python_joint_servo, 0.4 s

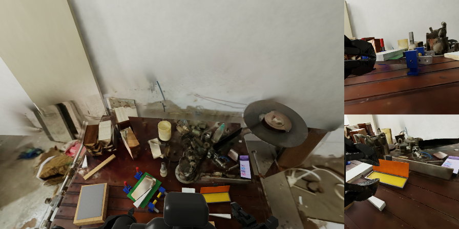R joints -88 -146 131 -147 -136 16 -8, 230 -297 116, 72 36 -60, -54 -25 -80, 33. L joints 35 78 -67 -142 -33 70 68, 187 279 69, 98 -14 -17, -15 15 -98, 0. Camera -92 34 1226, 68 4 -74, 7 -100 1
right.servo_j([-1.539, -2.557, 2.294, -2.574, -2.371, 0.281, -0.135])
right.gripper.move(0.033)
left.servo_j([0.610, 1.366, -1.165, -2.472, -0.569, 1.222, 1.182])
left.gripper.move(0.000)

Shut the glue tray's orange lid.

left.servo_j([0.555, 1.332, -1.193, -2.485, -0.656, 1.248, 1.073])
